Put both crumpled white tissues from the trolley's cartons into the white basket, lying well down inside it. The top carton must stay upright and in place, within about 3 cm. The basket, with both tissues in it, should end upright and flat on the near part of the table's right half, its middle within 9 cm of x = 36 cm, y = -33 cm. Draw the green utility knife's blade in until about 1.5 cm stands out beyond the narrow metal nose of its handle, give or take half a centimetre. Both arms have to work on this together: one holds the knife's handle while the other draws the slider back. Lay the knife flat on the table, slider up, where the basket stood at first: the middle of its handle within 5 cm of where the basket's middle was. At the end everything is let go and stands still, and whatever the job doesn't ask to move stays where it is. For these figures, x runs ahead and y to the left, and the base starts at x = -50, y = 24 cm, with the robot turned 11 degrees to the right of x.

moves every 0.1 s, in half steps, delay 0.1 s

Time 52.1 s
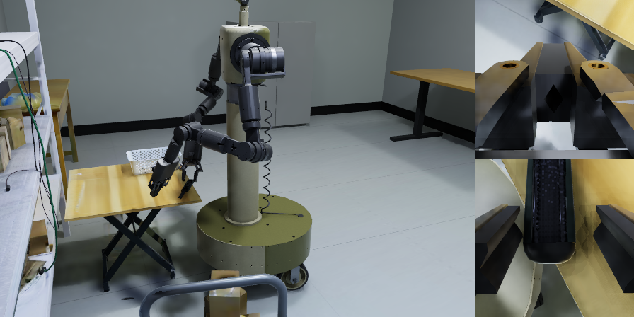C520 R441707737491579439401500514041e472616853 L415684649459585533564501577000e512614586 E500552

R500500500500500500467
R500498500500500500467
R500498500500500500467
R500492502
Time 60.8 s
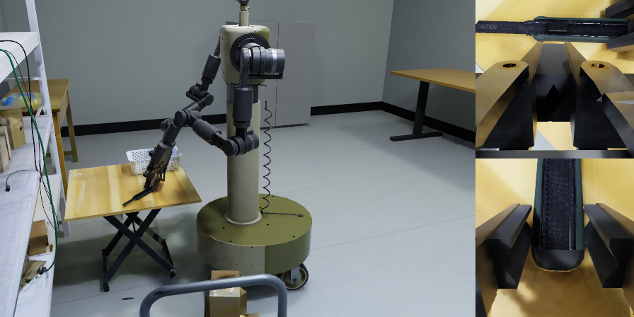C520 R396707713473579445410499543034e459617815 L403681687453585522543500590000e498624627 E500552

hold
L488512498
L476522498
L449540502
L429558503500502500500
L429564503
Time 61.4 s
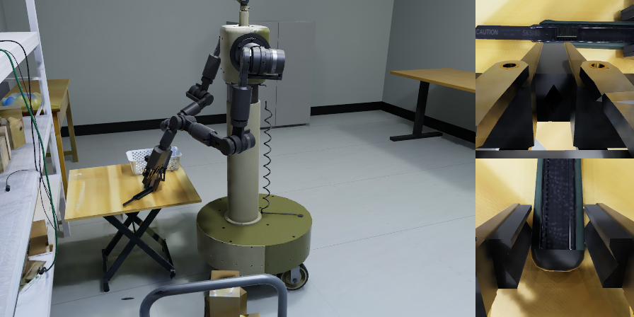C520 R396707713473579445410499543034e459617815 L396689687454586522543501590000e494623628 E500552

L432564506502502502500
L452550509
L470536510e465480507
L480530511e469482503
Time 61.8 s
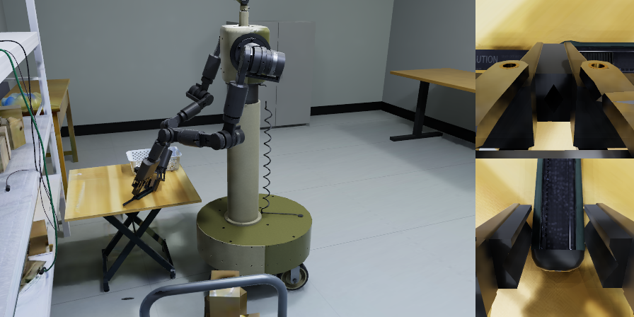C520 R396707713473579445410499543034e459617815 L384701687453585523544500590000e485619631 E500552

L485526508
L496512514
L505500521
L512498526
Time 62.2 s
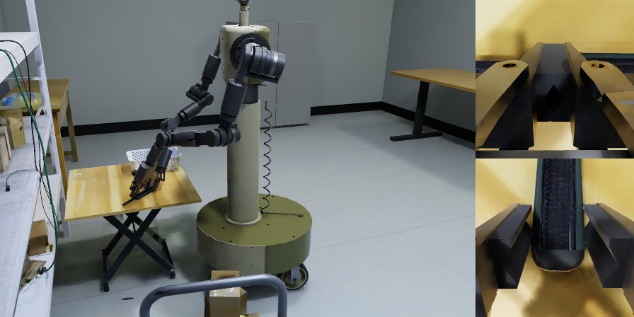C520 R396707713473579445410499543034e459617815 L382704690453585523544500590000e482617633 E500552

L514498530e499498508
L517500533e497498510
L515500533
L515498533
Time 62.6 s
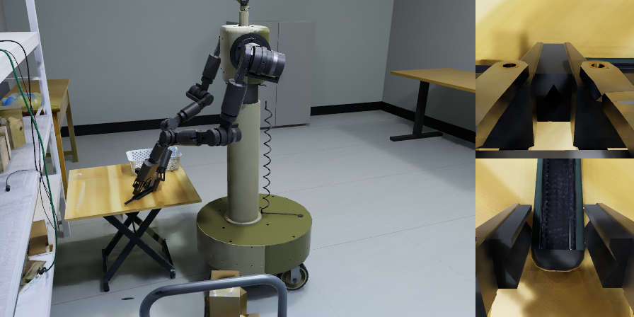C520 R396707713473579445410499543034e459617815 L384704695452585523544501590000e482617635 E500552

L517498533
L514500528
L511500524
L506498513
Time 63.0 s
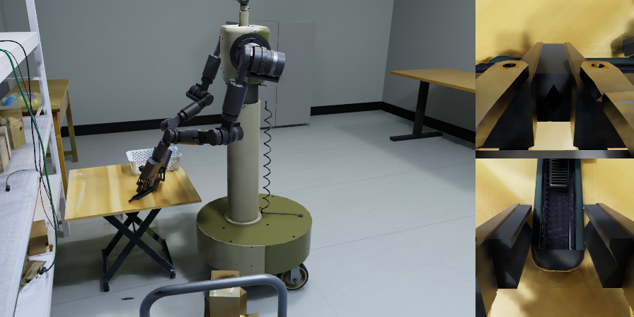C520 R396707713473579445410499543034e459617815 L387704701452585523544501590000e483617638 E500552

L503498507
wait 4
L502500502
L503500507
L503500509
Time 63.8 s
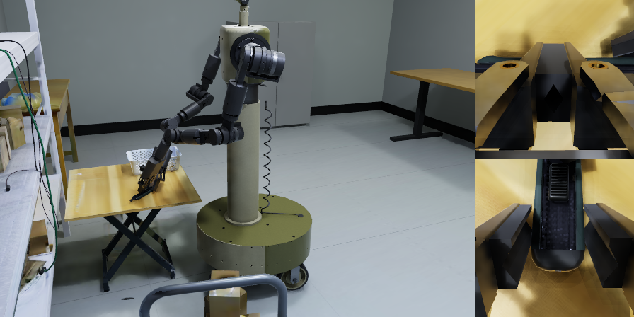C520 R396707713473579445410499543034e459617815 L388704703452585523544501590000e484617640 E500552

L503498507
L505498507
L505500507
L501500504
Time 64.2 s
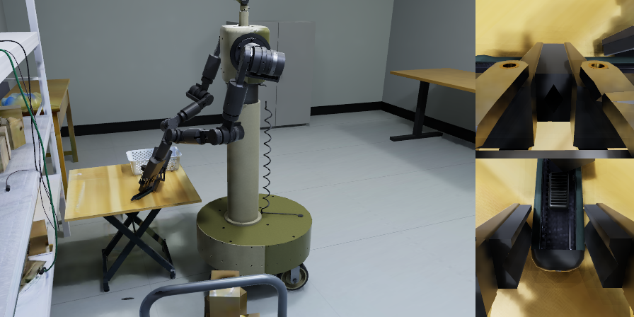C520 R396707713473579445410499543034e459617815 L389704704452585523544501590000e484618640 E500552

hold
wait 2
L505490495
L508480489
R500500500500502500527 L516462476500500500514
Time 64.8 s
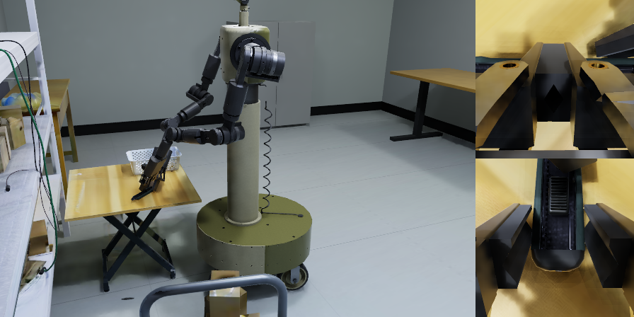C520 R396707713473579445410499543034e459617815 L389703705452585523544500590000e485618639 E500552

R498500500500502500527 L522450461500500498512
R502488502500500500526 L530438448498500498538
R503474505500500498511 L535428441498500500528
R506452513 L533434444500500500537
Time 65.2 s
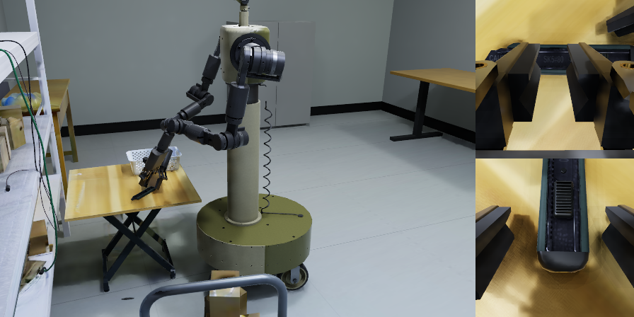C520 R397705713474579444410500543058e460617817 L394690696452585523544500590026e489621632 E500552

R507436521 L529444452500500500521e534512477
R515422537 L519460468500500500521e529510496
R521414548 L513476480500500498510
R521422550 L506488489500500500506
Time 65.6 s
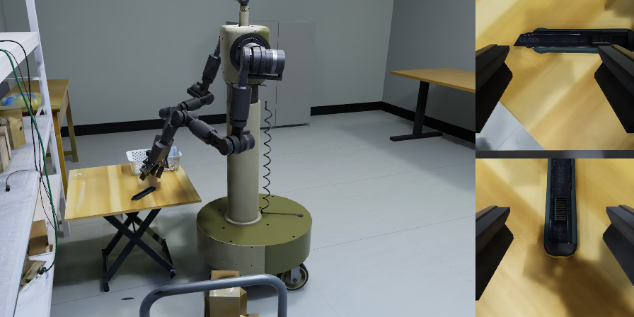C520 R400688719474579444410501543059e459617826 L400680688453585523545500589060e494623626 E500552

R518434543 L503498496
R512454530
R505470519 Le506502513
R502486510e509502507 Le506502513
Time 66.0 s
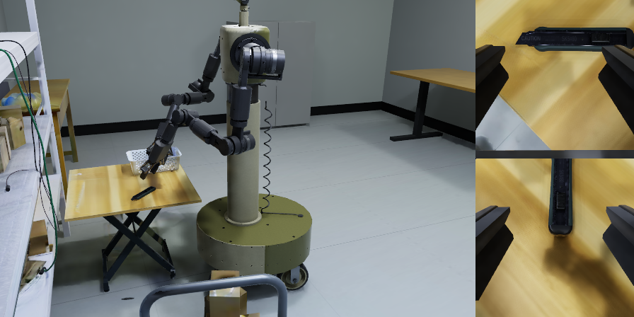C520 R403678725474579445409500542059e459617834 L400680688453585523545500589060e495623625 E500552

R499498504e510504501
hold
hold
hold
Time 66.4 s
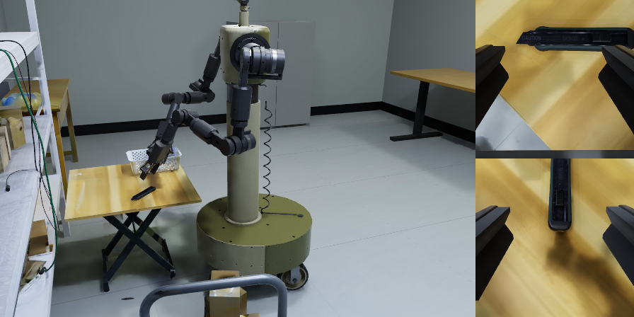C520 R404678726474579445410501543059e460617835 L400680688453585523544500590060e496623626 E500552

hold
hold
hold
hold
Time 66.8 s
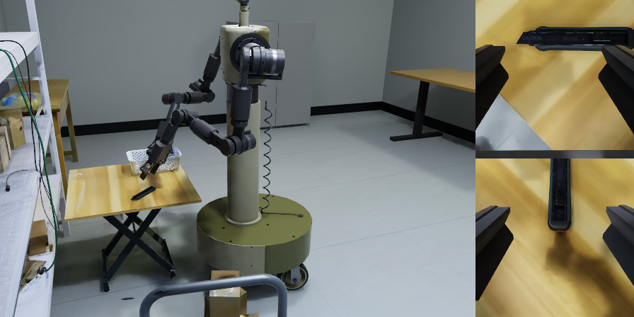C520 R403678726474579445410500543059e460617835 L400680688453585523545500589060e496623626 E500552

hold
hold
hold
hold
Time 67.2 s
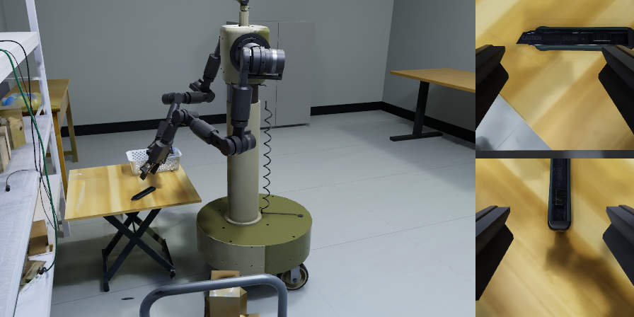C520 R403678726474579445410500543059e460617835 L400680688453585523545500589060e496623626 E500552

hold
hold
hold
hold
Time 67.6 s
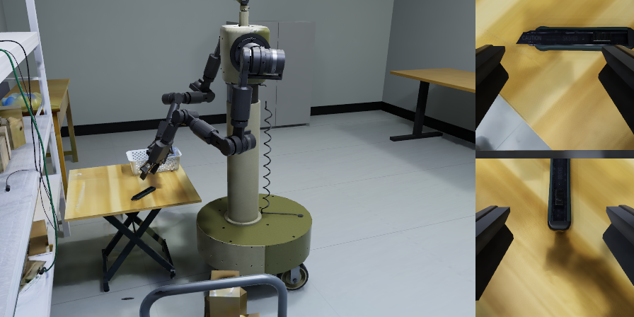C520 R403678726474579445410500543059e460617835 L400680688453585523545500589060e496623626 E500552

done
